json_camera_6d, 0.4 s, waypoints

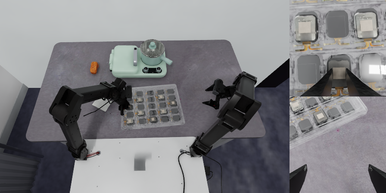R 349 0 907, -58 18 79, 37 -81 45, 87. L -101 60 981, 40 42 81, 5 88 -48, 19. Camera 916, 2 -48 -88
{"right": {"position": [0.349, 0.000, 0.907], "rotation": [-0.724, -0.555, -0.410, 0.366, -0.813, 0.454], "gripper": 0.087}, "left": {"position": [-0.101, 0.060, 0.981], "rotation": [0.916, -0.236, -0.325, 0.055, 0.875, -0.480], "gripper": 0.019}}

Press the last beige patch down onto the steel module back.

{"right": {"position": [0.349, 0.000, 0.907], "rotation": [-0.724, -0.555, -0.409, 0.366, -0.812, 0.455], "gripper": 0.088}, "left": {"position": [-0.102, 0.056, 0.975], "rotation": [0.916, -0.233, -0.327, 0.054, 0.879, -0.474], "gripper": 0.031}}
